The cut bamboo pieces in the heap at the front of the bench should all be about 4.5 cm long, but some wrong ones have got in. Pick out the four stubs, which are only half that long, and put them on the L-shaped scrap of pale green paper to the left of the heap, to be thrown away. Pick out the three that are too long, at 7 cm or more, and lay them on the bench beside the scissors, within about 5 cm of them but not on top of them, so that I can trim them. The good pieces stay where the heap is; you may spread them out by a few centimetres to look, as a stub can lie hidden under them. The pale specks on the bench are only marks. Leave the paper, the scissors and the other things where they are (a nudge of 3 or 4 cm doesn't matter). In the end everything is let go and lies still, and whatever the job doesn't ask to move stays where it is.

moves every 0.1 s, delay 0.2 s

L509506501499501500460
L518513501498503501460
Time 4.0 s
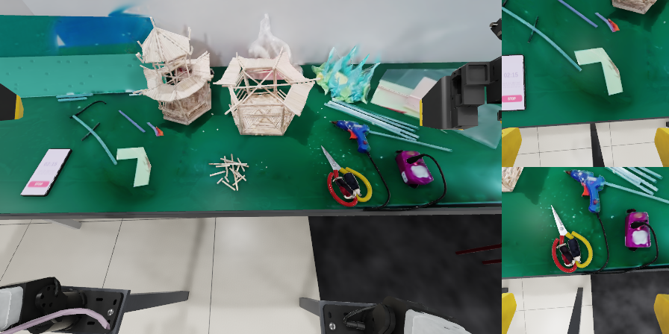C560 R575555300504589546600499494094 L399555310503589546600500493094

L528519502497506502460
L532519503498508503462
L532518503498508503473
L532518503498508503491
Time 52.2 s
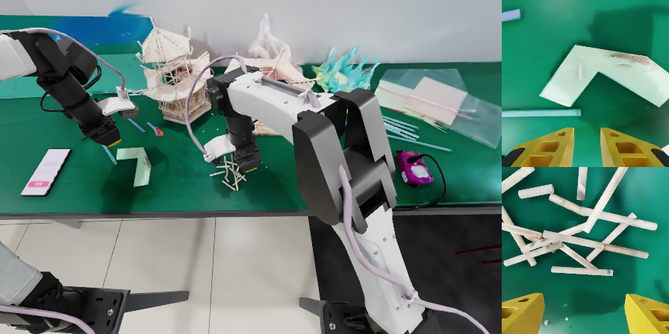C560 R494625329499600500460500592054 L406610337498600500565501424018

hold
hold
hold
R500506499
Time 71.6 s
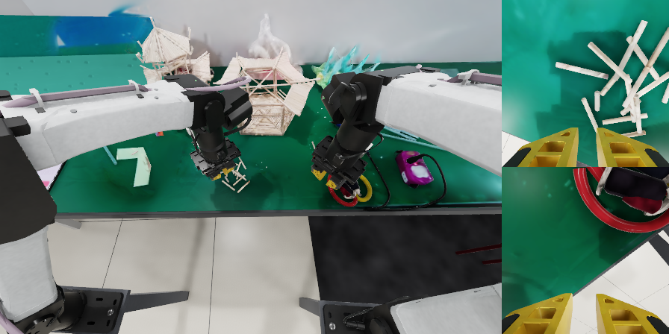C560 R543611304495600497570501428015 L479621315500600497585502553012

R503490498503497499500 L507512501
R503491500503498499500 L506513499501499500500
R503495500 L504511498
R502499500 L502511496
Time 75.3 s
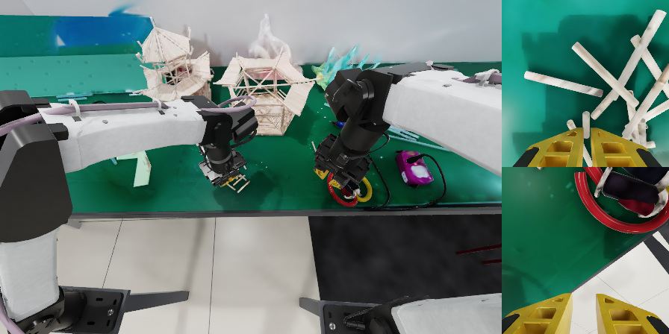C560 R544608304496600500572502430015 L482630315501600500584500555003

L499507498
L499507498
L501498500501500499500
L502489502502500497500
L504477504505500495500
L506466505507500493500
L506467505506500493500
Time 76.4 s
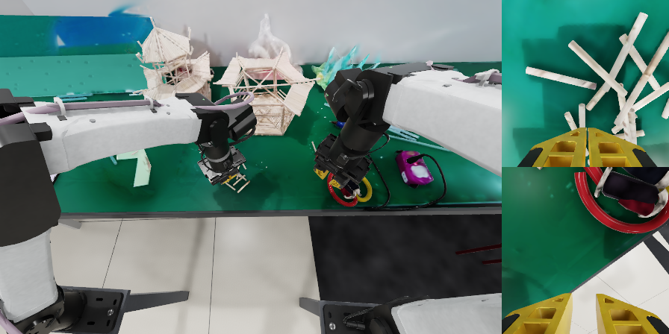C560 R544608304496600500572502430015 L483628316503600502584496555000

L505477504504500496500
L504479503504500496500
L503485503502500497500
L502493501
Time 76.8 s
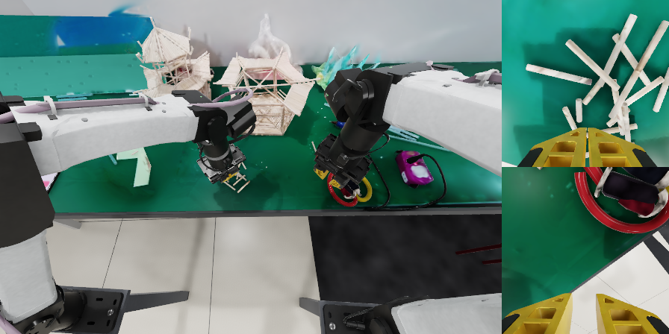C560 R544608304496600500572502430015 L483625316505600504583493555000

hold
hold
L501500502
L502500502
L501500501
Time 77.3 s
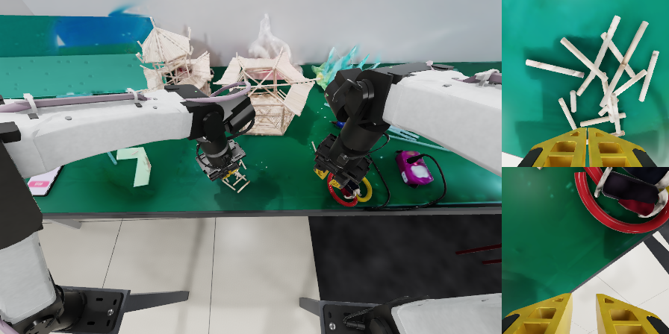C560 R544608304496600500572502430015 L484622317507600506583490555000

hold
L499503499
L499503499
L499503499
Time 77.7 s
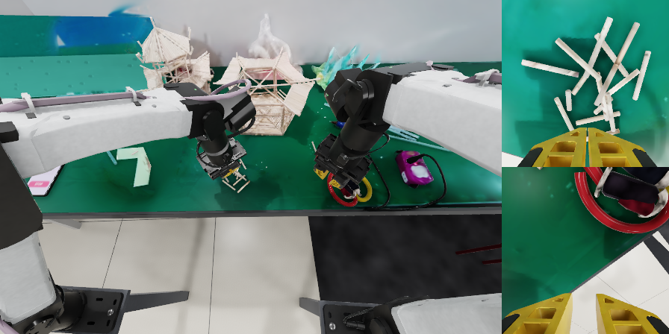C560 R544608304496600500572502430015 L485621317508599507583489555000

L499503499
R490501503500497500500 L489501499500500500510
R480502505500494499500 L478499499500500501510
R470503509500489499500 L464497496499501501507
R463504513500486499500 L456490500
R464506516500486499500 L456486503
R465507515501485499500 L457486502502502499500
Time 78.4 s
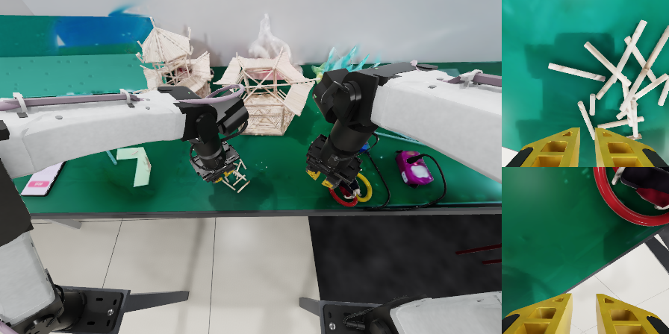C560 R538608304496600500577503436015 L478622315506600504583493555009

R465507515501484499500 L456490500502503499500
R464507516501483498500 L454492498501503499500
R473506514501487498500 L466493498501503500500
R473507513501487498500 L467493499501504500500
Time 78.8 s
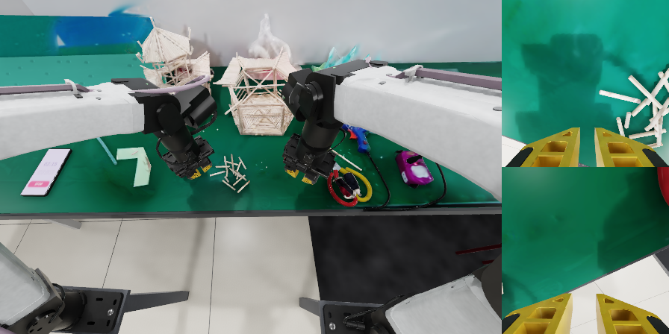C560 R526609306496600499586503449015 L464618316507600504582492557009

R471506514501486498500 L463494497501504500500
R465507516501484498500 L453493496
R473508512500487498500 L464494496
R474509512500487498500 L465494495501504500500
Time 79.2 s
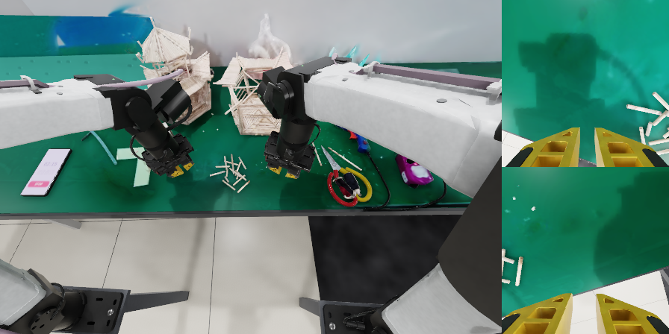C560 R517610310496600500592504461015 L453616317508600505582491556009

R471508513501486498500 L462496493500504500500
R464509514501483498500 L454495494
R472509510501486498500 L465495495500503500500
R471510511501486497500 L466496493499504501500
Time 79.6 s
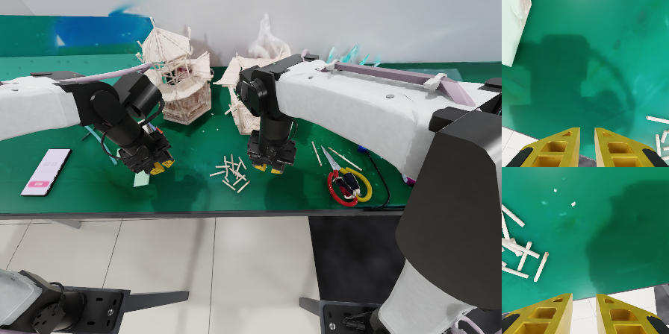C560 R508611313496600501596504473015 L441613317509599507582489557009

R467510514501484497500 L463496492499504501500
R463511515501483498500 L459496492499504501500
R464515513501483498500 L466496493500504500500
R470517510501484498500 L476498493500505500500
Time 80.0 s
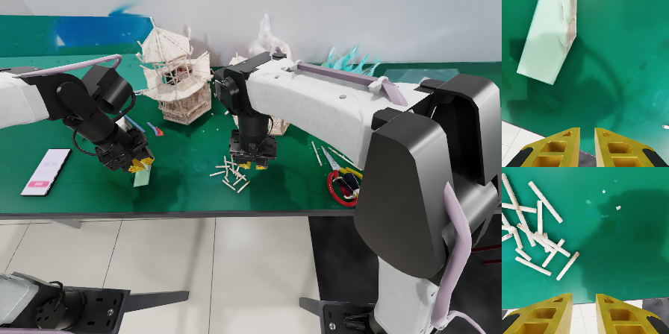C560 R498612315497600501599503488015 L430611318509599506581489557009

R474517510501486498500 L483501492499504500500
R479517508501488497500 L486502492499503500500
R483515507500490497500 L489502492
R489517505500493498500 L492502492
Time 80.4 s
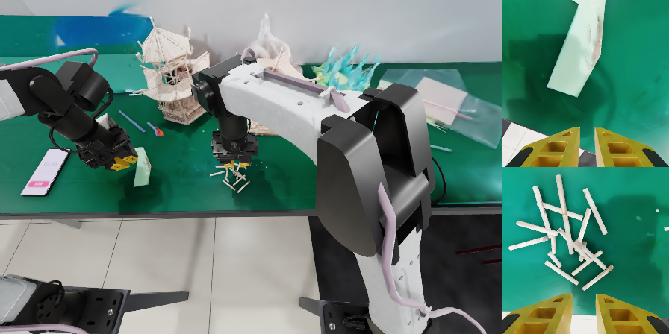C560 R489614318497600502600503502015 L422609318508599507582489556009

R493518505500495498500 L495501492
R495519503500497498500 L496502492
R495522503500497498500 L496502492
R496524502500497497500 L496502493
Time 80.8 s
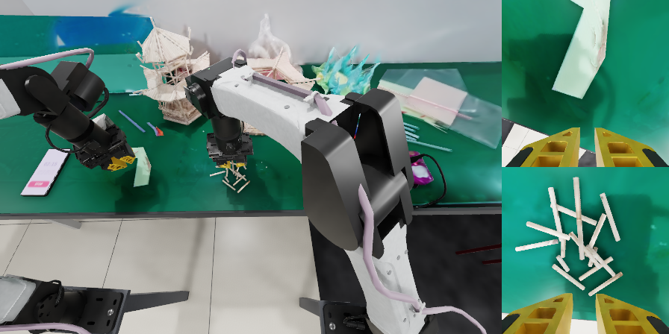C560 R487615319497600501600503508015 L421609318508599507583489555009

R498527499498497496500 L496502493
R499526498498497496500 L496502495
R499523498498498496500 L498501496
R499520498498498497500 L499501498
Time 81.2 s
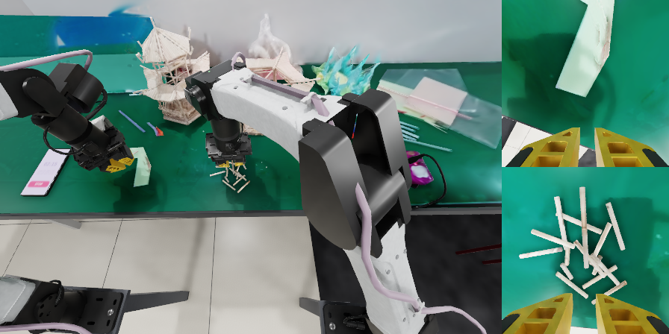C560 R486617320496600503600504509015 L420609317509599506583490555009

R499519499498498497500
R499519498498498497500
R499518498498498497500
R499516498498498497500
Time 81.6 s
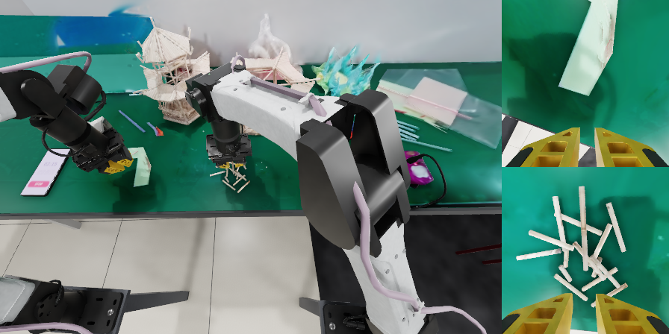C560 R486618320496600503600503509015 L420610316509599506583490554009

R500509499
R499503500
R500499502
R499498502
